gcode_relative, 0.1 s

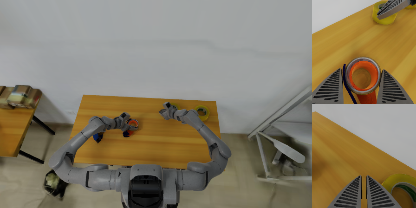R 588 -80 76, 51 42 -75, 64 -77 0, 11. L 472 143 79, 38 -41 -83, -72 -69 1, 97. Camera -127 -32 1378, 52 0 -86, 1 -100 1

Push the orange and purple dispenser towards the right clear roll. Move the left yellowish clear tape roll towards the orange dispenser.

T1 G91 G1 X1.8 Y-10.8 Z2.9 A0.0 B-0.1 C-1.8 S52.3
T2 G91 G1 X2.5 Y-1.6 Z2.8 A-0.3 B-0.5 C-0.1 S69.9
